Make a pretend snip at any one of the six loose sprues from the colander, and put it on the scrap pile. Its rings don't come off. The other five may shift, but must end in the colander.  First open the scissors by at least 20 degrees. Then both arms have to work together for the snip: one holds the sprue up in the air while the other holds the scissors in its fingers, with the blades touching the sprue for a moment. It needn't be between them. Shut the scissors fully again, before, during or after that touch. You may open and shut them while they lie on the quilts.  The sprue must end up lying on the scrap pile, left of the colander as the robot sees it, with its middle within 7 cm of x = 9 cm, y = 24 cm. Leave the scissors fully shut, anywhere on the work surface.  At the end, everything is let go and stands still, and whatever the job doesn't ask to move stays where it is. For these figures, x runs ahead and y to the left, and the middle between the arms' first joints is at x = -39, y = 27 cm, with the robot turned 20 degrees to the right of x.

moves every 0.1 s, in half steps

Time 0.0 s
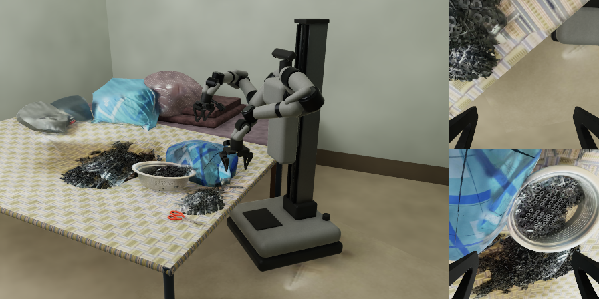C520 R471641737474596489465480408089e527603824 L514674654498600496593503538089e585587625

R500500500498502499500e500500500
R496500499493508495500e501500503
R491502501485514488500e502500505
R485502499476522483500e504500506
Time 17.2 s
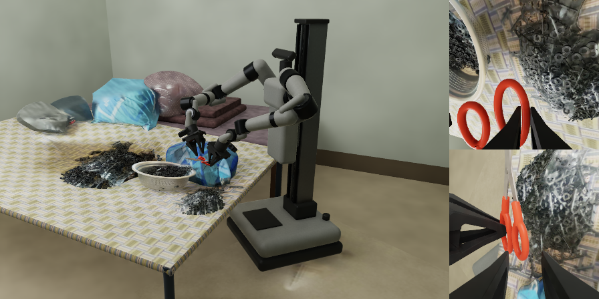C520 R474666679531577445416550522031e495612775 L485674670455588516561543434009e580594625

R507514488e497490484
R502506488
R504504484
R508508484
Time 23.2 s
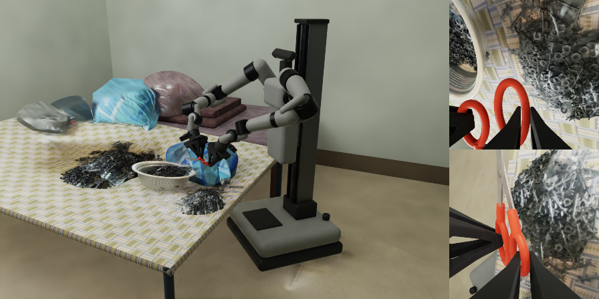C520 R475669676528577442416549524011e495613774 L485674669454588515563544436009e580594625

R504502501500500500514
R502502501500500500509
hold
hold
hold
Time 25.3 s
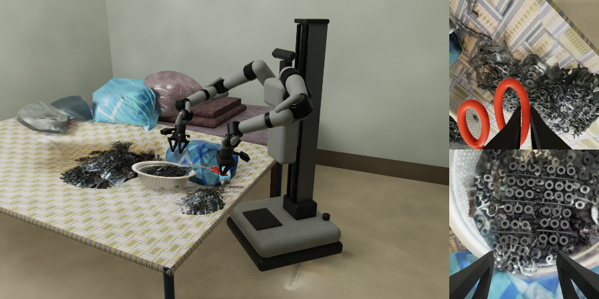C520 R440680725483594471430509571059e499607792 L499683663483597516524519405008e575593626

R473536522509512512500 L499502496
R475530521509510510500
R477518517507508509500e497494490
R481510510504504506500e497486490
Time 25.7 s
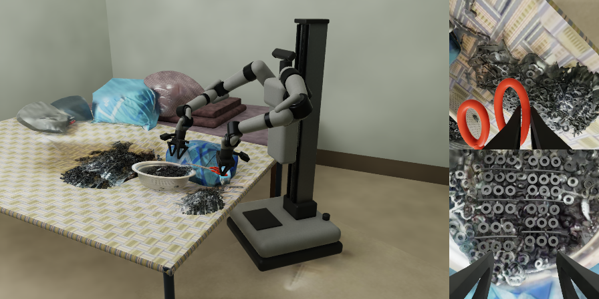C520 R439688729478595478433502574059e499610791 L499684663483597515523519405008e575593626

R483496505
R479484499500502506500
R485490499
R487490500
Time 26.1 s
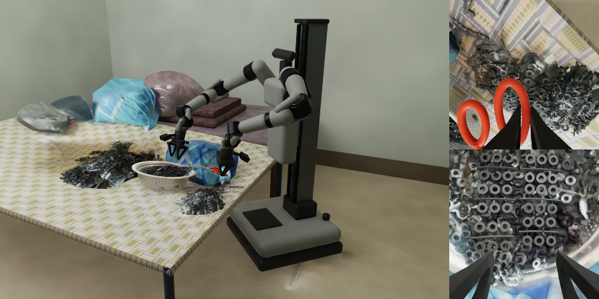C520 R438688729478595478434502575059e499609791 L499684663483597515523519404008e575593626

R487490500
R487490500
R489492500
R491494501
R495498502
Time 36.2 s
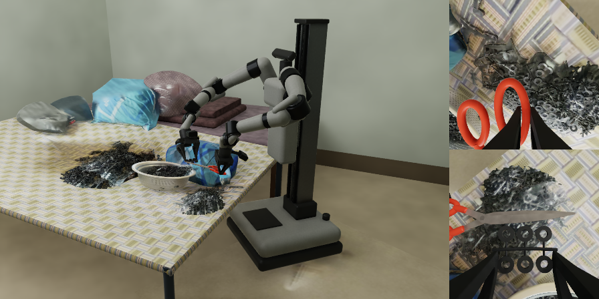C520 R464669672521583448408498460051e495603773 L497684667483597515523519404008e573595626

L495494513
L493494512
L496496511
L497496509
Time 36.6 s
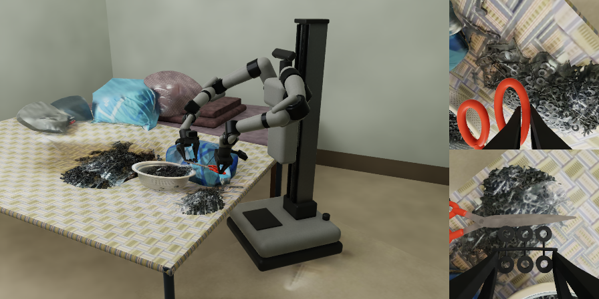C520 R463669672521583448408498460051e495603773 L497683668483598514523518404008e572595626

L497496508
L497496508
L497496508
L497496508
L497496508
L498496506
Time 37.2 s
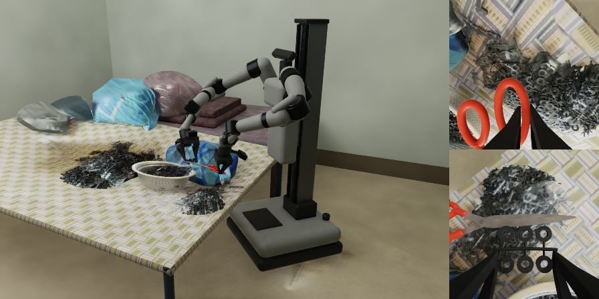C520 R463669672521583448408498461051e495603773 L497683668483598514523518404008e572595626

L498498506
L498498506
L499498504
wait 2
L507494481
L517490459
L525486448500490500493
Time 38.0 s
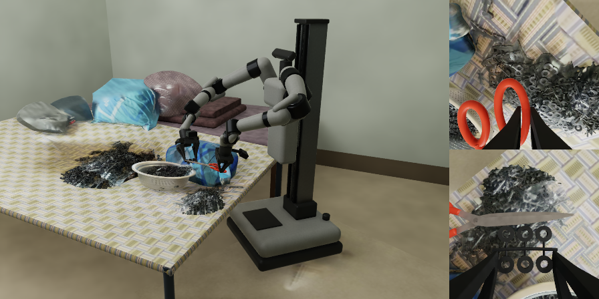C520 R463669672521583448408498461051e495603772 L498681668483597517522521405008e574593626

L531490439499480497493
R512518490500506500490 L543490441503468497493
R524532481500512500490 L551488446505460498493
R537542473501512498490 L556488446504458495493
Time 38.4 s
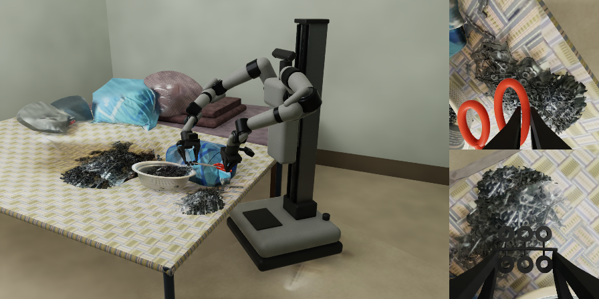C520 R465672669517583447406497466051e495605771 L506678661480596518541525412008e584586626

R540544472501510498490 L553486443504458495493
R536542472499512497490 L545486440505458498493
R537542475499512497490 L541488438505458498493
R538544478501514498490 L533492438504458495493
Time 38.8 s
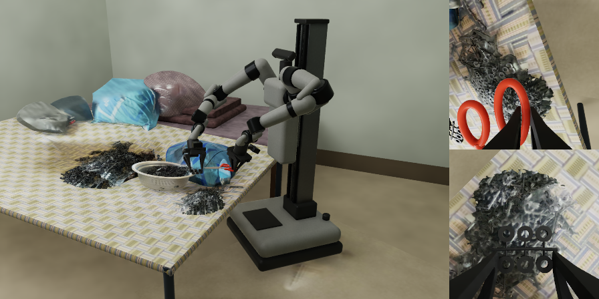C520 R470680664512583445403497474051e495612768 L513674653477596518564528428008e595579627

R539542476501514498490 L527496444506458496493
R534540476501512498490 L518498445505458498493
R528540480501510498490 L517500449506458496493
R520536486501506498490 L512500449506460496493
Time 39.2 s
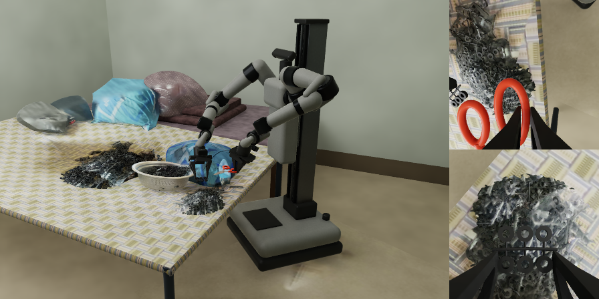C520 R476687659508582444402497482051e497619764 L515673646474595518581532450008e599576629

R513534494 L511504447504460495493
R506532496 L510506442504458495493
R504530495 L509508439505458493493
R504530495 L508510441505458493493
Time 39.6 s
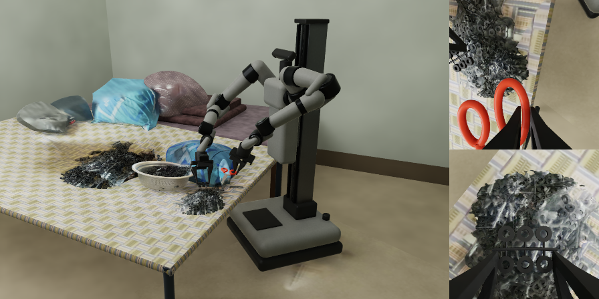C520 R478692658508583444402498482051e498622762 L513672639470594516591533476008e601575630

R503532497 L507510441505458493493
R501530498 L508508443505462493493
R501526498 L508508448502466494493
R501522498 L509508457502472494493
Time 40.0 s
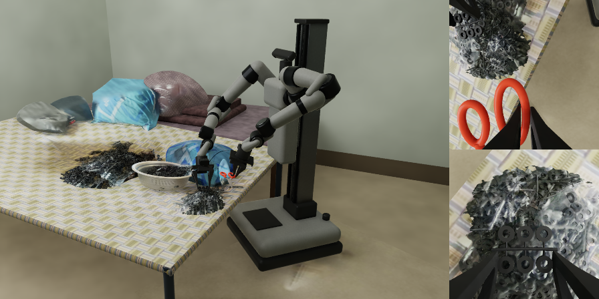C520 R478697657508583444402498483051e499625760 L512672633469594514595532499008e601575630

R503514499 L512508466499484496493
R502512501 L510508465499486496493
R497512501 L510508465499484496493
R497516501 L511508464499484496493
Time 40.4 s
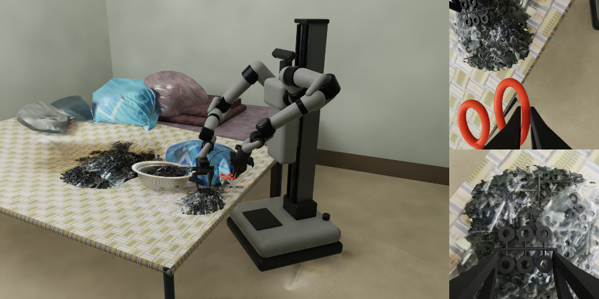C520 R479699656508582444402498483051e499626760 L512672630468594512595531508008e601575629

R499516502 L512508468501484496493
R502514501 L510508465499484496493
R502514501 L510506465499484496493
R499510502 L510506474499488497493
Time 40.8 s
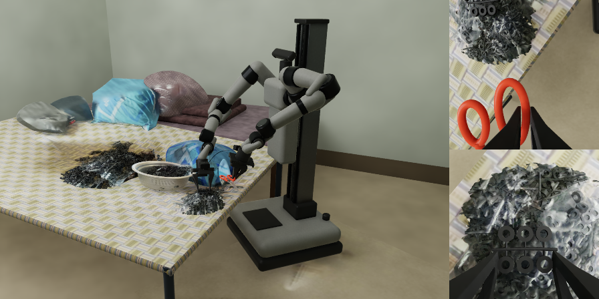C520 R479700656508582444402498483051e500626759 L511672628468594512594530516008e601575629

R499508504 L512508479497494497493
R499506504 L513508481
R499506504 L513508481
R499506504 L513508481
R499504502 L510506484
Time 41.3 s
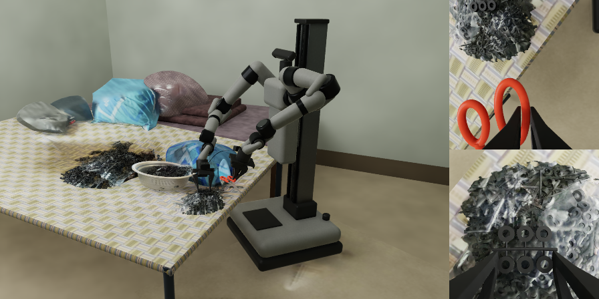C520 R479701656508583444402498483051e500627759 L512673627468594511594529517008e601575629

R499502502 L506502489
L505500493
L502500494
L501500496
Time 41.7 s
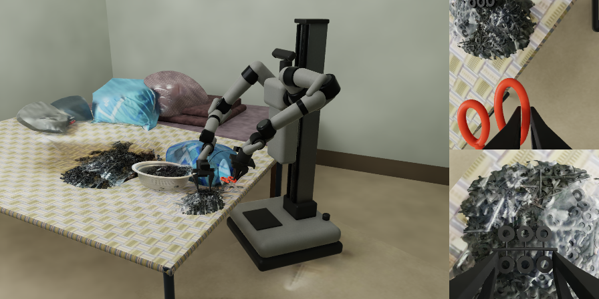C520 R479701656508583444402498483051e500627759 L512673626469594510594529518008e601575629

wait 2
R500504500
R500506500
R500506500
R501502496
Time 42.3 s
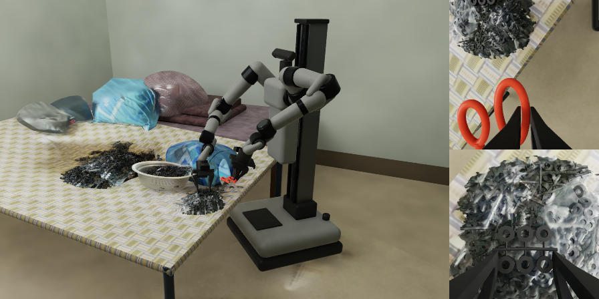C520 R479702657508583445401498483051e500627759 L512673626469594510594529518008e601575629

R501502496
R501504496
R501504496
R503504497
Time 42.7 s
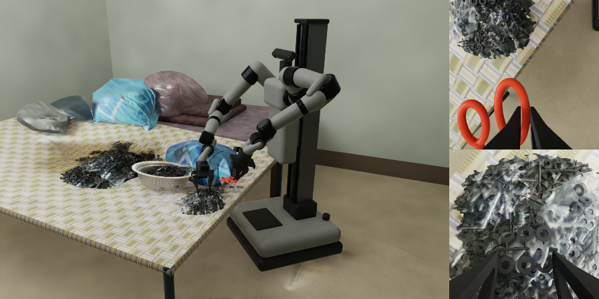C520 R478703657508583445401498483051e500627758 L512673626469594510594529518008e601575629

R503502497
R503504497
R501504496
R503506497
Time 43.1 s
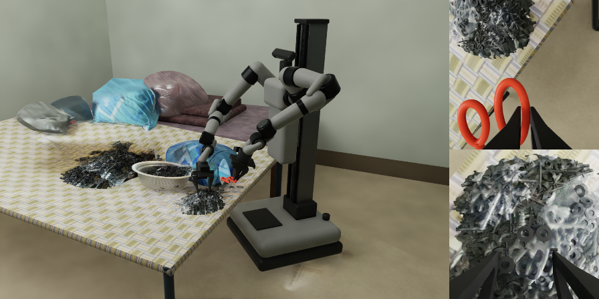C520 R478704656507583445402497483051e500628758 L512673626469594510594529518008e601575629

R500500500
hold
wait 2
R500500500500500500514
R500500500500500500510
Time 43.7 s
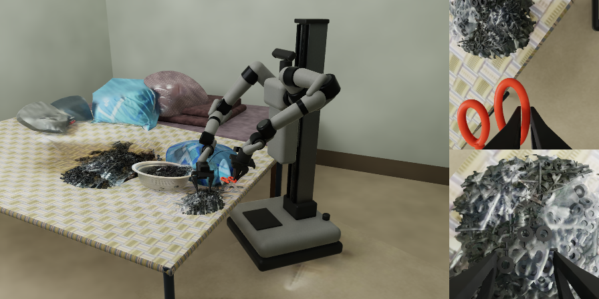C520 R478704656507583444402497483056e500628758 L512673626469594510594529518008e601575629

R500500500500500500507
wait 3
R500488500
R500476500
R500452506
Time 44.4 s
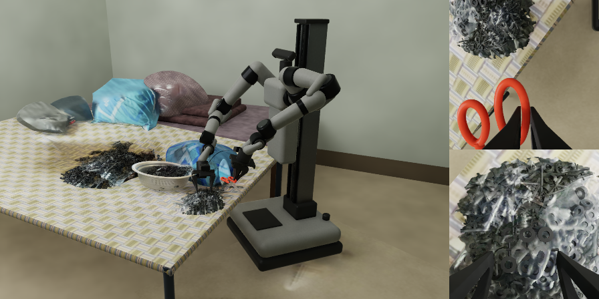C520 R479701656508583445402498482060e500627759 L512673626469594510594529518008e601575629

R494432517
R490454516499502502505
R488482509
R497498503
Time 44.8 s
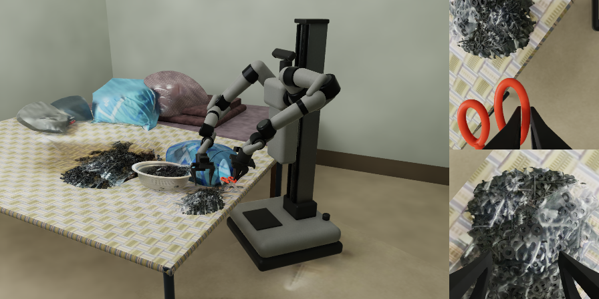C520 R478694658507583444402496483063e498623762 L512673626469594510594529518008e601575629

hold
hold
hold
hold
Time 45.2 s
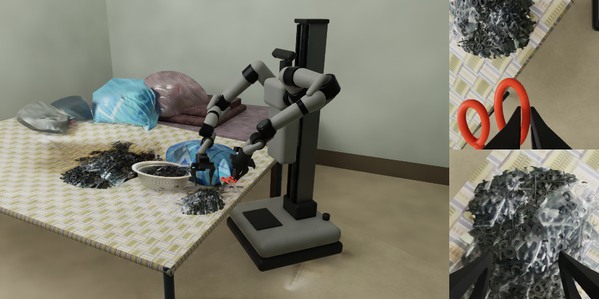C520 R478694658507583444402497483063e498623763 L512673626469594510594529518008e600576629

hold
R495480519 L472510501503488499493
R491464537 L442518500504478499493
R482458551 L424522511508476501493
R478458554 L425526520509478499493
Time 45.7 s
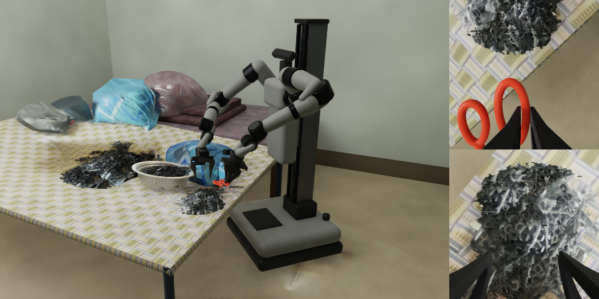C520 R477688665508582444402497483063e497619770 L502676623468595506590528532008e593581627

R479458552 L427526514507478498493
R479458552 L428524512509478499493
R481462553 L427524514509476499493
R480466555 L427526514507476498493
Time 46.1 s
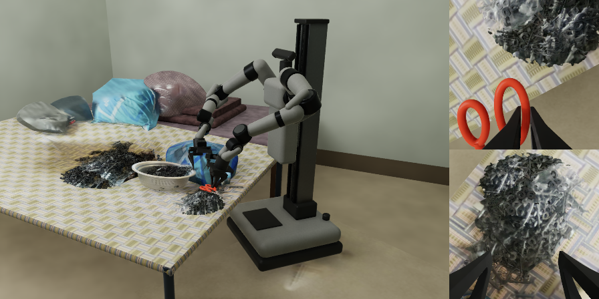C520 R474680676507583444401497483063e497612780 L488680622468595503583526549008e581590625

R480468556 L427526518509478499493
R478466556 L427526520509478499493
R478466554 L428526517509476499493
R478466554 L427526518509476499493
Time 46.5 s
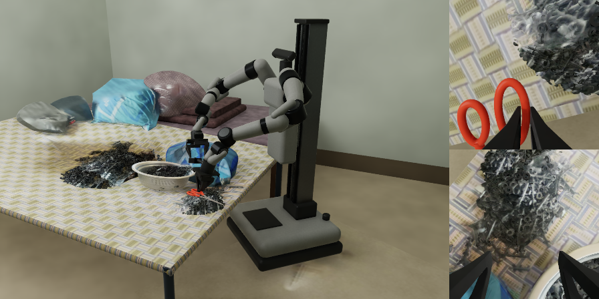C520 R470674687507583445401497483063e499605789 L474685622468595500573524564008e568600627

R480466556 L427526520509476499493
R477466558 L427526520510476497493
R478468556 L432524522509478499493
R487480531 L434528523506482500493
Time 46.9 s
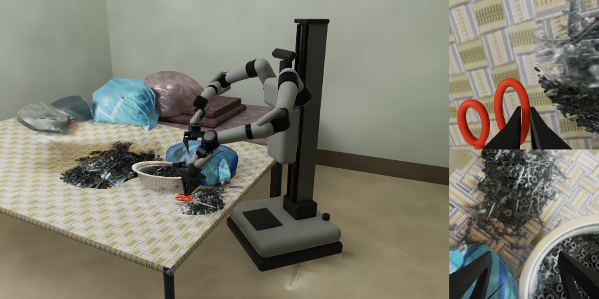C520 R466669698506583445401497484063e502599797 L460690623469595499560520577008e555609633

R497490508e504502508 L437534522504482499493
R504496495 L444548526503490499493
R505500498 L449552535
R502504501 L468536531
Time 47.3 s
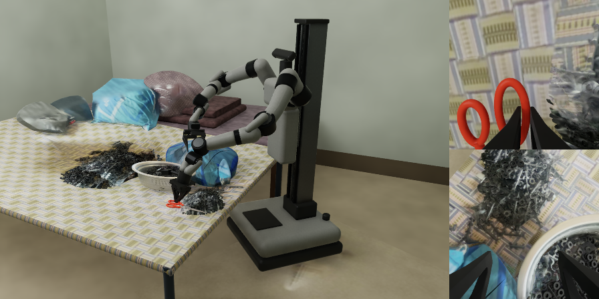C520 R466667698507582444401497484063e502598798 L451699625470595498555519581008e543616642

L478526526
L477524517
L477526515
L480530527
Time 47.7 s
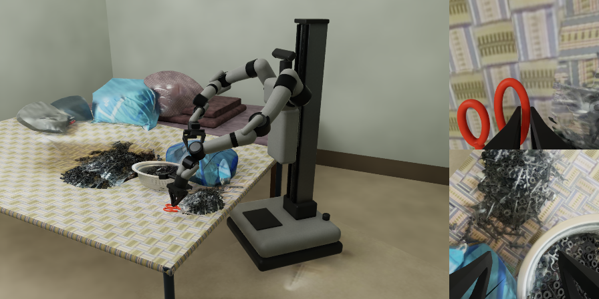C520 R466667698507583444401497483063e502598798 L447704626470595497555520582008e538619648

L482520525
L487514519
L490514511
L492516510
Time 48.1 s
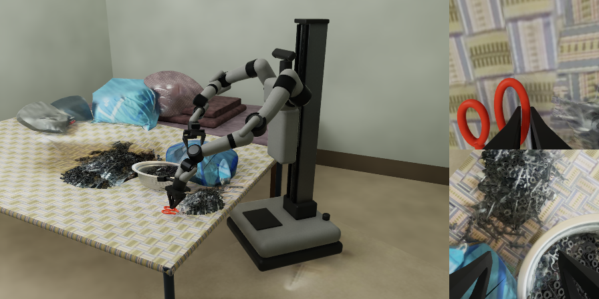C520 R466667698507583444401497483063e502599798 L446707627470595497555519581008e535620652

L495512513
L493508514
L492508510
L495512509
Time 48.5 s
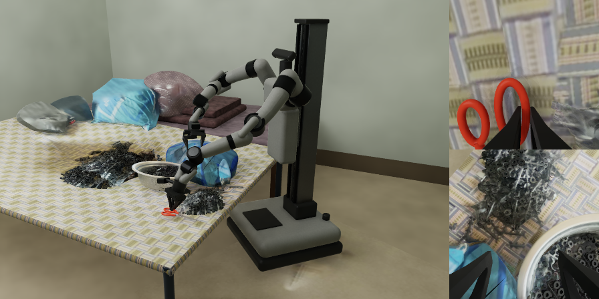C520 R466667698507583444401497483063e502599798 L445709627470595498555519581008e534621654

L496512511
L496506511
L494502511
L495498509
